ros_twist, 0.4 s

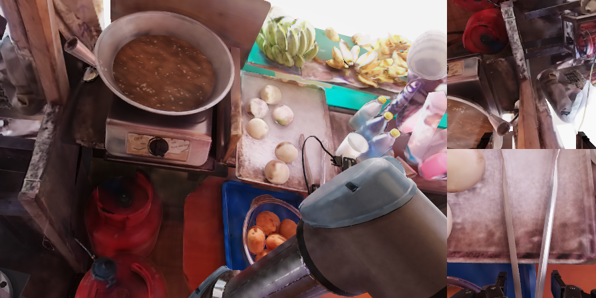R 472 -460 47, 17 3 -98, 15 -99 0, 51. L 372 369 439, 48 0 -88, 0 100 0, 88. Camera -15 -12 912, 53 -12 -84, 19 -95 26

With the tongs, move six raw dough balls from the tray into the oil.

right_twist: {linear: {x: -0.001, y: -0.001, z: -0.005}, angular: {x: 0.07, y: -0.33, z: 0.00}}
right_gripper: {position: 0.051}
left_twist: {linear: {x: 0.000, y: 0.000, z: 0.000}, angular: {x: 0.00, y: 0.00, z: 0.00}}
left_gripper: {position: 0.088}
